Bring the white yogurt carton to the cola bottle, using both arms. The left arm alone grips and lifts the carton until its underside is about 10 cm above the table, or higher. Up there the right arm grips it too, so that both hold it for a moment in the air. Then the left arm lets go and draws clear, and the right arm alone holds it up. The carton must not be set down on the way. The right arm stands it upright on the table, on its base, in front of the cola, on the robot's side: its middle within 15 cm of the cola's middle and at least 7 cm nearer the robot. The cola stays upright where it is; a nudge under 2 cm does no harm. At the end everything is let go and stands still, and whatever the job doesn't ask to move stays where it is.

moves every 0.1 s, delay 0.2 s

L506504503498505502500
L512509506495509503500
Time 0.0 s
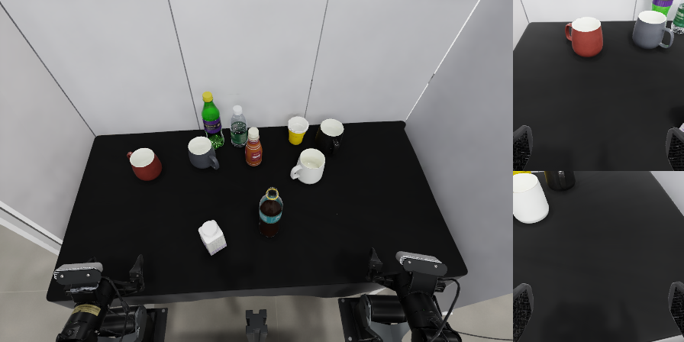C557 R582665302512551585599500486100 L420664300496548587600503503100

L523517510491518506500
L533522514488525506500
L538525516488529506500
L540525517488531506500
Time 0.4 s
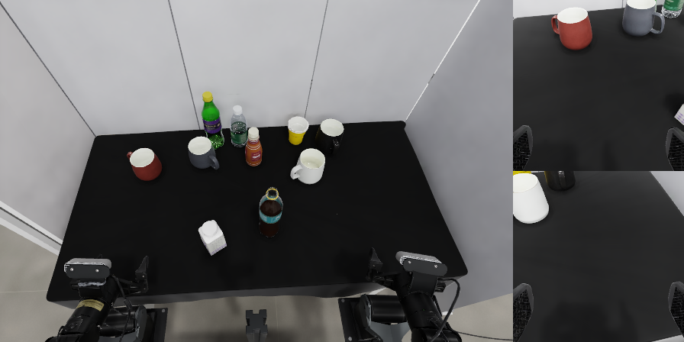C557 R582665302512551585599500486100 L425669302506557582599508487100

L539525516489532505500
L537524516490533504500
L536523515491532502500
L535524514491532501500
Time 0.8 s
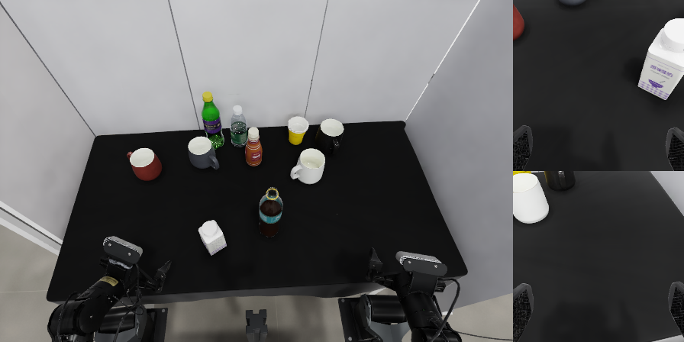C557 R582665302512551585599500486100 L438678307529570565587510451100

L532522513492530500500
L529520512494527499500
L522515509496520498500
L517511507498514498500
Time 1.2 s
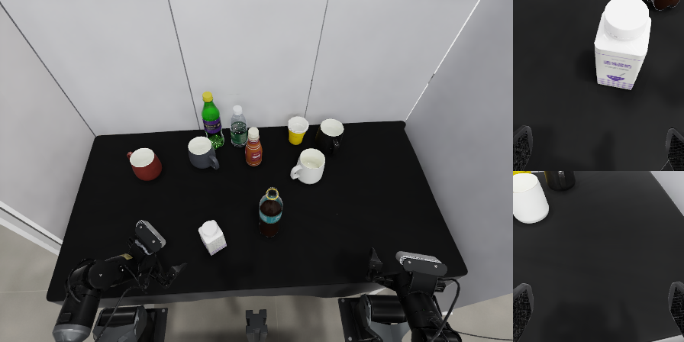C557 R582665302512551585599500486100 L448686311547577543564503424100

L510505505499508498500
L506502503500504499500
L503500502
L502499502
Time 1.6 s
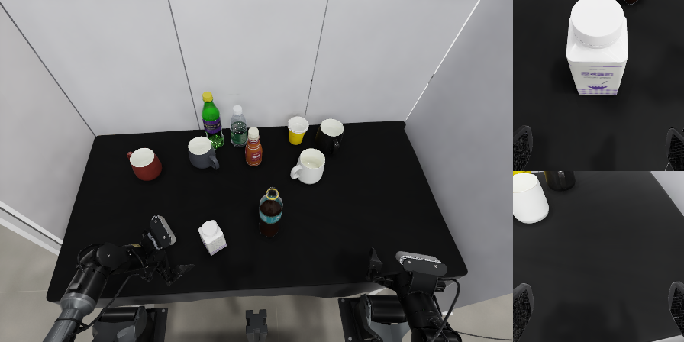C557 R582665302512551585599500486100 L451689312553577535554501416100

L502499502
L502499502
L502499502
L501499502
hold
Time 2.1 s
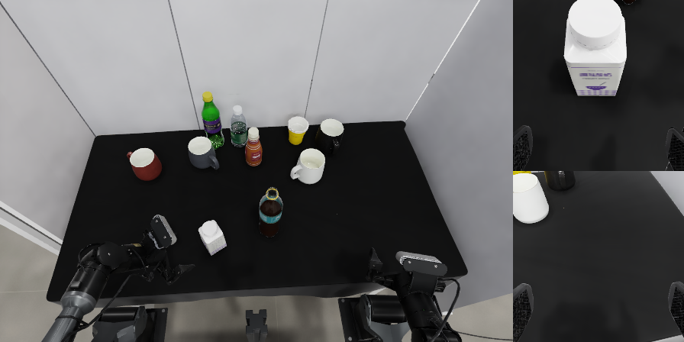C557 R582665302512551585599500486100 L452689312553577535554501416100

hold
hold
hold
hold
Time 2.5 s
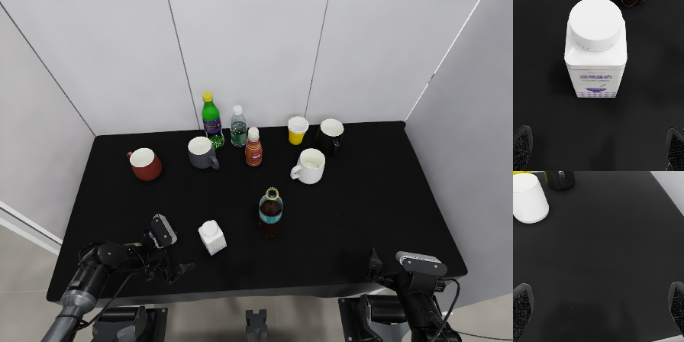C557 R582665302512551585599500486100 L452689312553577535554501416100

hold
L506506504
L511513508
L523526516499499501500
L530537521498498501500
L531538522498497502500
L527534521499497502500
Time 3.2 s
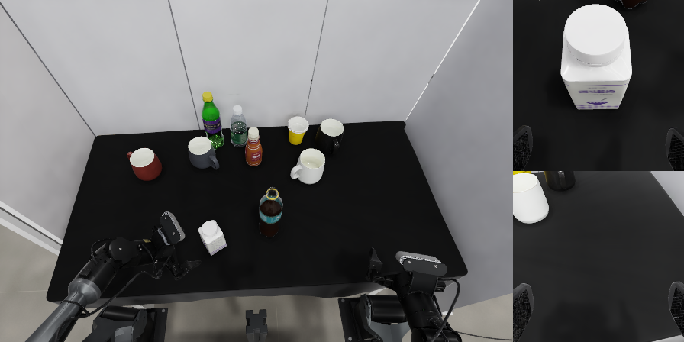C557 R582665302512551585599500486100 L459695317554577534553500415100

L518524513
L512515509
L507506505
L505503502
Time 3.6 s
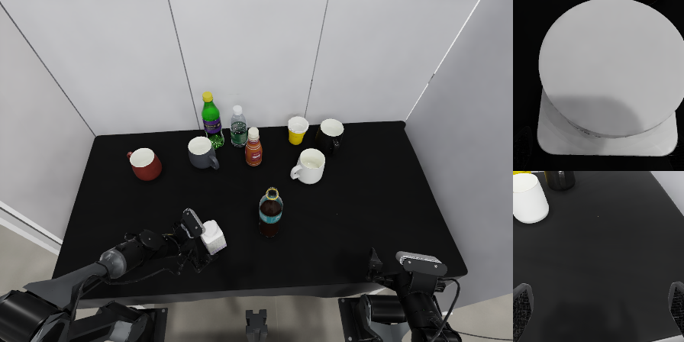C557 R582665302512551585599500486100 L465705324551579534556500417100

L503501500500501501460
L502501499500501501460
L501500499500501501460
L500500498500501500474
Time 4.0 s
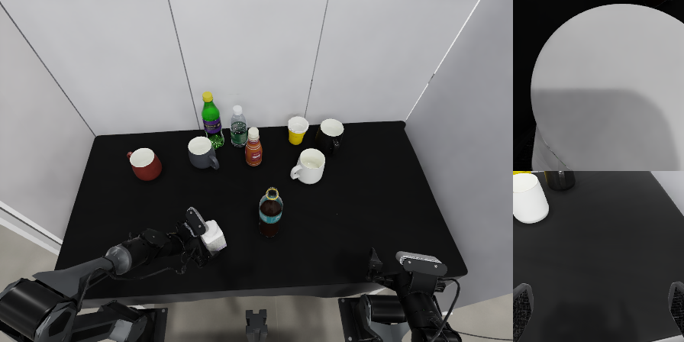C557 R582665302512551585599500486100 L466706324551579534556500417065

L500500499500501500486
L500500499500501500487
L500500499500500500487
hold
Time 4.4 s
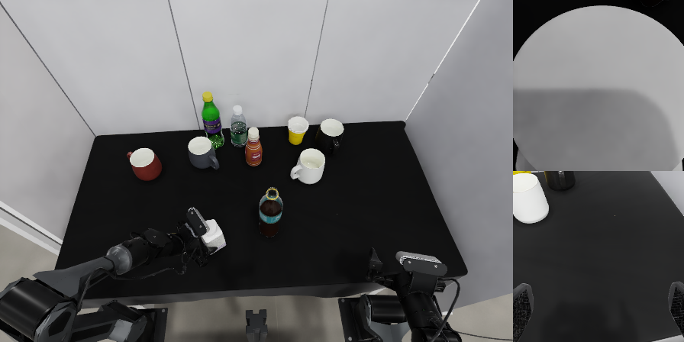C557 R582665302512551585599500486100 L467706324551579534555500417053

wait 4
R493499502500495498500 L500495500501501499490
R487498503500489497500 L500490500
R475495505500479494500 L502479500503504499490
R466493507500472492500 L505469500505506498490
R461490507500468491500 L509457500507510498490
R459488508501467490500 L512451500509513500490
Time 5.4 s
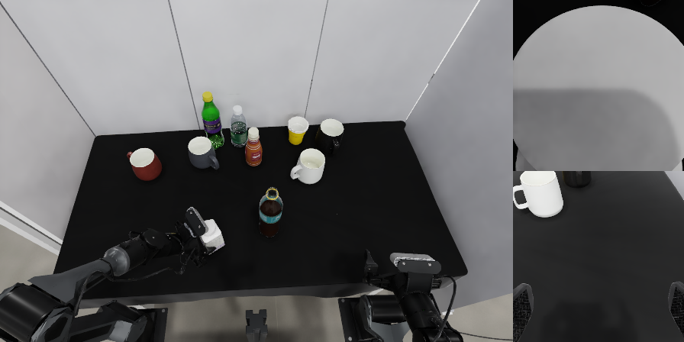C557 R575665303500552586600495504100 L466702324551579534552503415053

R459487507502466490500 L515450497509515503490
R458488506502466490500 L517451495509516505490
R458488505502466491500 L522454491509515506490
R458487505502466491500 L526455490509515507490
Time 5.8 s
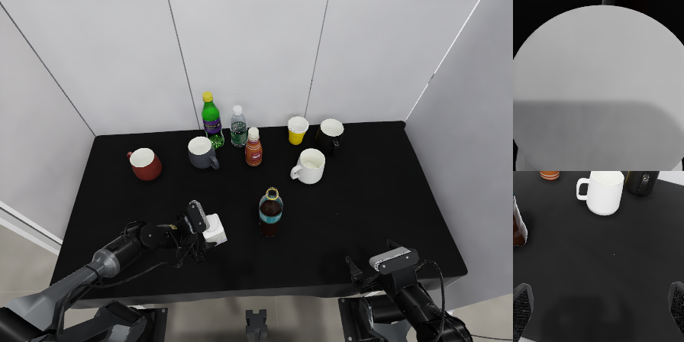C557 R562663304473554580590484540100 L470689323554578531537511408053

R459487505503466492500 L531461488509515507490
R459487505503466492500 L535465487508515507490
R459488505504467492500 L538474485508513507490
R459488505504467492500 L540480484507512508490
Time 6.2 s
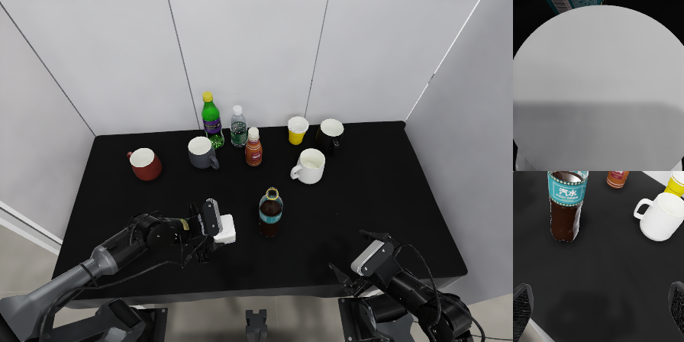C557 R548660305450557565566476571100 L479677319552581528517522404053

R458488505504467492500 L538486486507510507490
R457488505505467493500 L535488488508509506490
R460489506505469495500 L530490492507506503490
R462491505505472496500 L527490494507505501490
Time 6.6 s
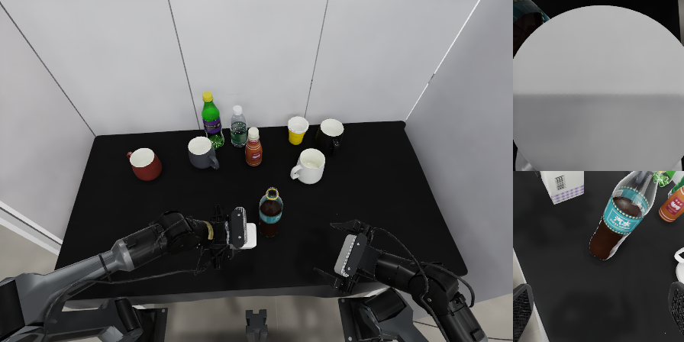C557 R535658305435561545532469589100 L491675314546585526499529404053

R470493503504478497500 L522489497506503500490
R477495503503484498500 L518489498505502499490
R487495503502491500500 L512489500504501498490
R492496503502496501500 L508489501502500497490
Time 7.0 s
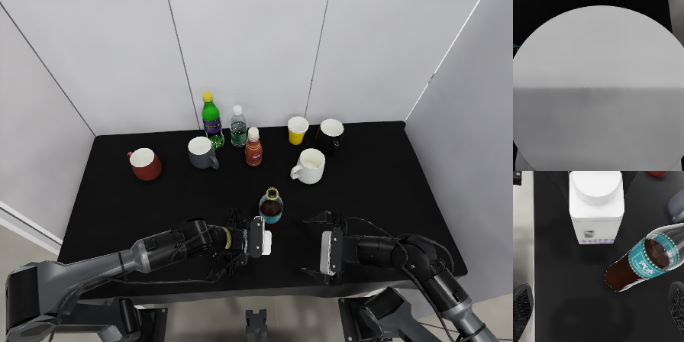C557 R525657305428563529506464593100 L498674312543586528493534406053

R496496502 L506490502502499497490
R497497503 L506490502501499496490
R498498503 L506490501501500496490
R498498503 L506490501501500496490
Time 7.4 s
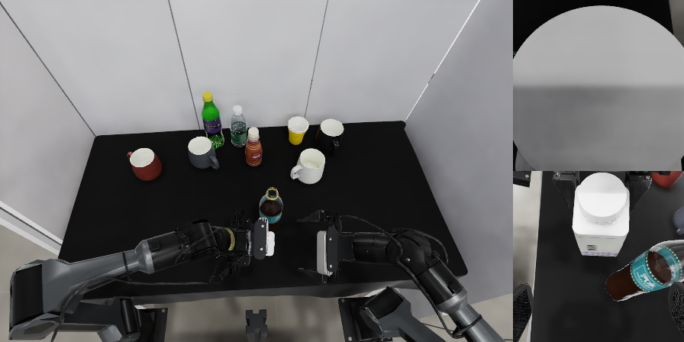C557 R523656305427563527502463593100 L498674312542586529493535407053

R498498502 L505491501501500497490
R499498502 L504493501
R499498501 L503496500
L501498500
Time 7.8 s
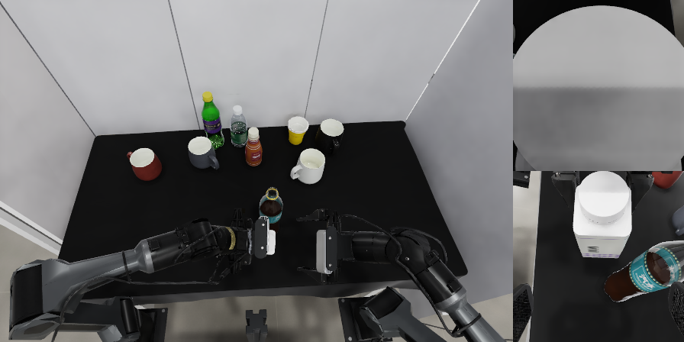C557 R523656306427562527503463593100 L499672313544585529493536407053

hold
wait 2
R493502502
R486503503
R472507507500502502500
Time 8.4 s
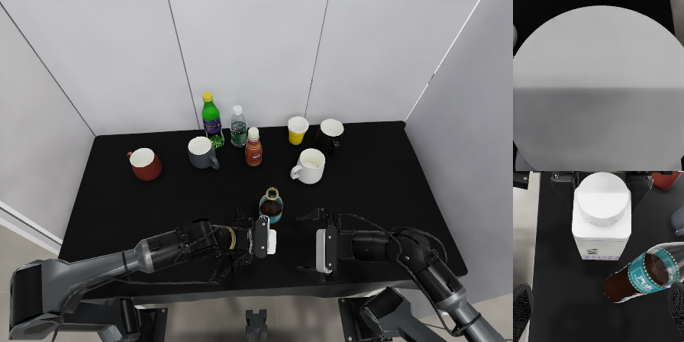C557 R522655305426562526502463593100 L500672313544585529494536407053

R461510511500504503500
R460511512500504503500
R464512512499504502500
R476511508
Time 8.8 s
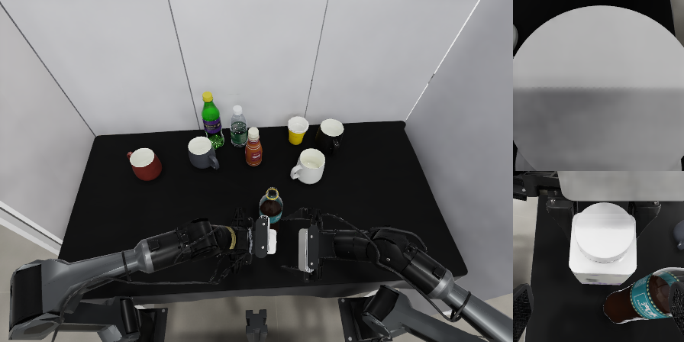C557 R510657307424560527503463593100 L500672313545585529494536407053

R484507506
R492503504
R495501503
R498499502501501500460
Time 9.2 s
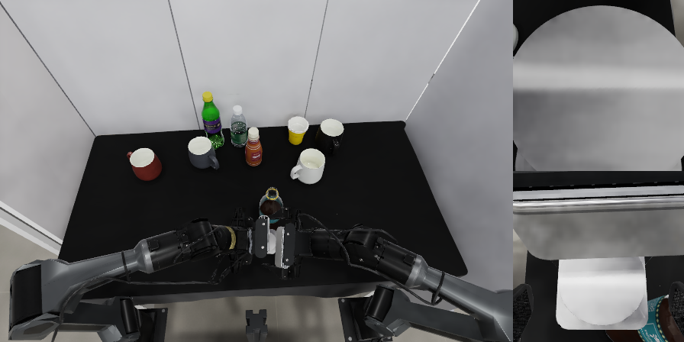C557 R503661309425561527505465593100 L500672313545584529494536407053

R499499501501500500460
R500499501501500500460
R501499501501500500474
R501499501501501500486
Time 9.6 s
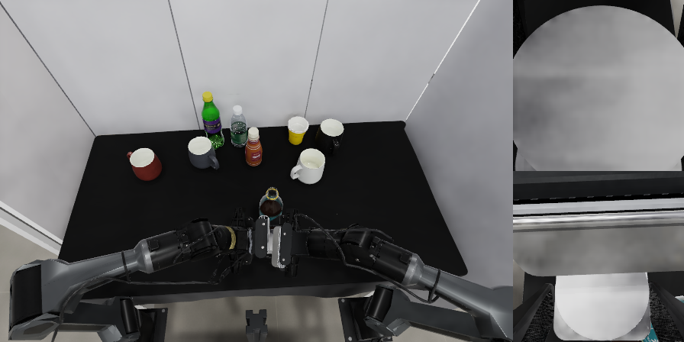C557 R503661309425561527505465593054 L500672313545584530494536407053

R501499502501501500487
R501499501501500500487
hold
hold
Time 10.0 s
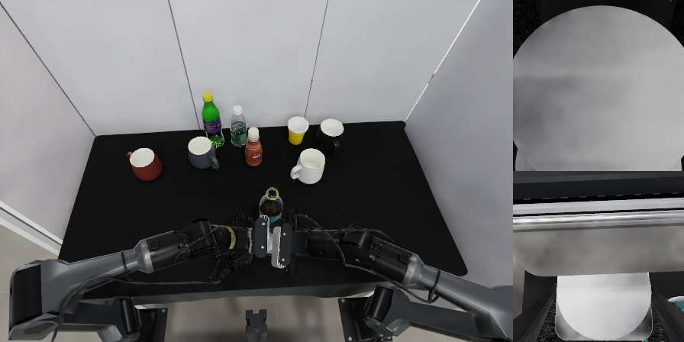C557 R503661309425561527505465593053 L500672313545584530494536407053

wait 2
L500500500500500500520
L500500500500500500520
L500500500500500500513
L498504499
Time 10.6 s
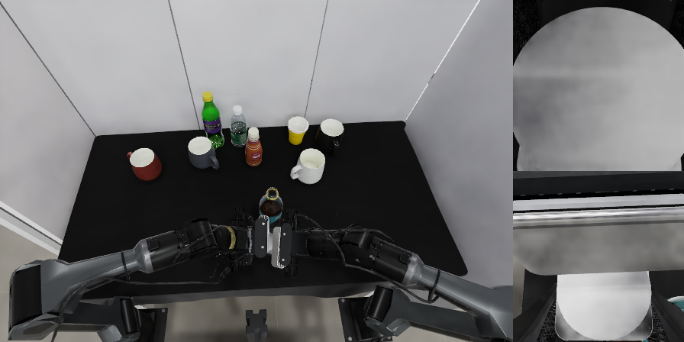C557 R503661309426561527505465593053 L500671313546583530494537407070

R500498501 L498506499
R500498501 L498506499
R500498501 L485501498499500502528
R500498501 L472496498498500502528
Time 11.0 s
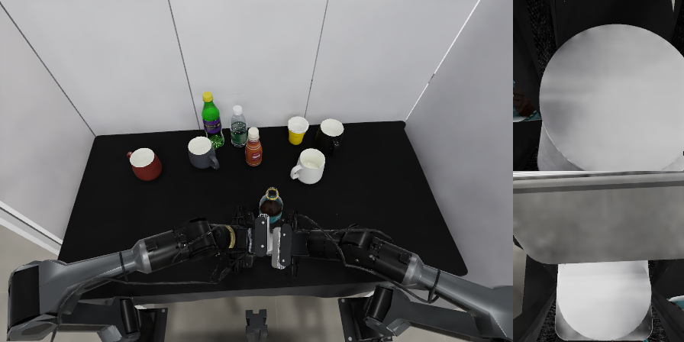C557 R503662309426561527504464593053 L500670313547583530495537407071

L453489496499500502515
L442485494
L449488493
L461492494499501503500
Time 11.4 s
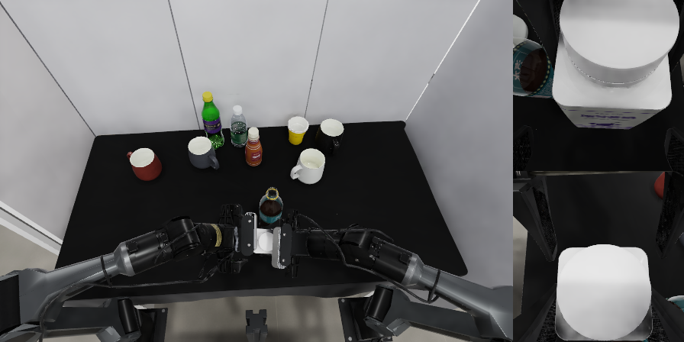C557 R503662309426561527504464593053 L487665312547582531496537407098

L478499495499501503500
L488503496
L494505497
L496504498
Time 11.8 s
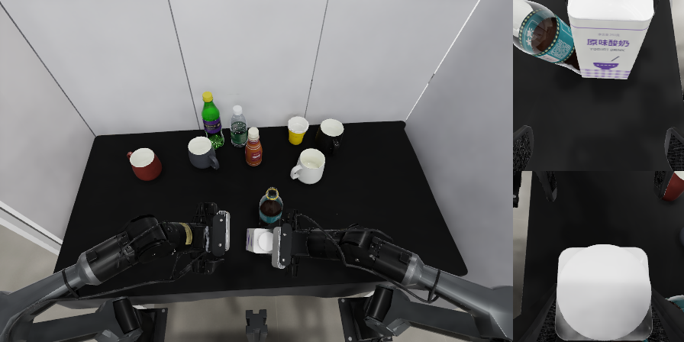C557 R503662309426561527504464593053 L480663311546583531495538408098

L497504497
L497504497
L498503498
L498502499
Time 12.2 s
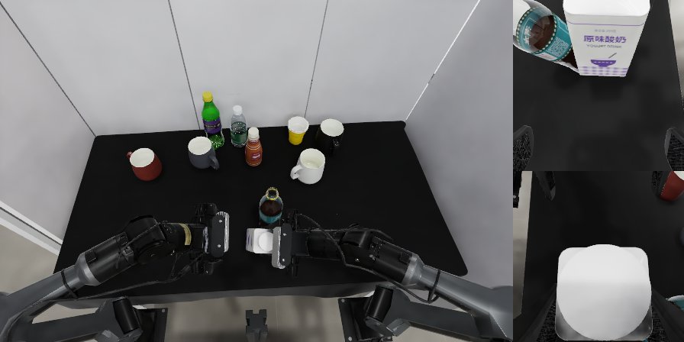C557 R503662309426561527504464593053 L479663311546583531495537407098

hold
hold
hold
hold
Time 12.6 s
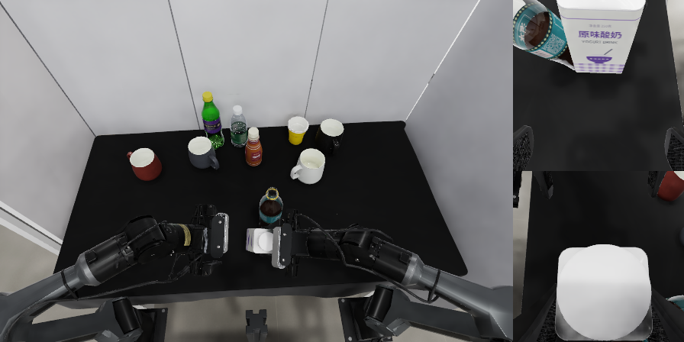C557 R503662309426561527504464593053 L479664310545584530494537407098

R505506499496503500490
R511512498492505499490
R519532499485510496490
R524550499478515493490
R520564498473517492490
R515569496471517491490
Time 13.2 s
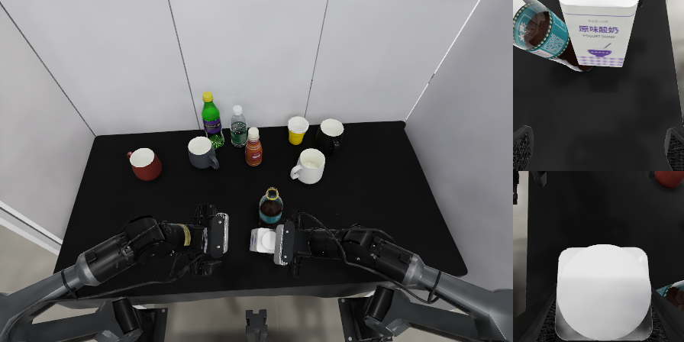C557 R508670310431568526514477596053 L479664310545584530494537407098

R508565496477514493490
R505557497483511494490
R503540499491508496490
R502528499495505497490
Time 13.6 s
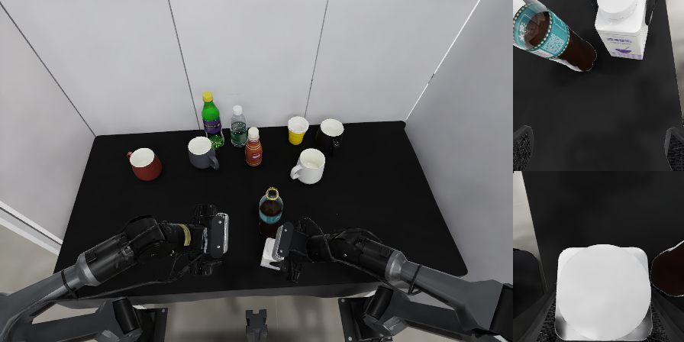C557 R511689309441579518528498596053 L479664310545584530494537407098

R502518498498502498490
R502514497
R503511495498499498527
R503510494498499497527
